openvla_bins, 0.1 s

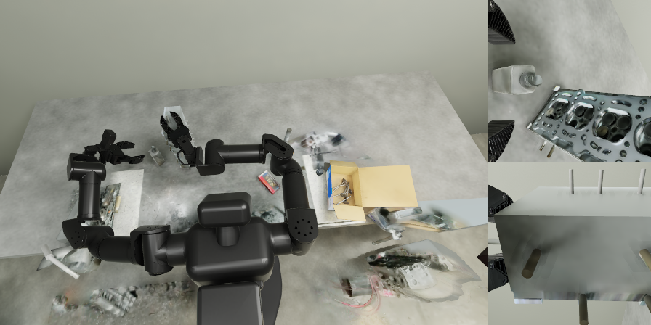R -332 -198 1134, -53 -71 46, -85 49 -21, 32. L -519 -55 1286, 54 -14 83, 70 62 -35, 86. Camera 1277, -2 -48 -88

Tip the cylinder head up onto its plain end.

127 128 126 128 128 128 119 128 128 128 128 128 128 211
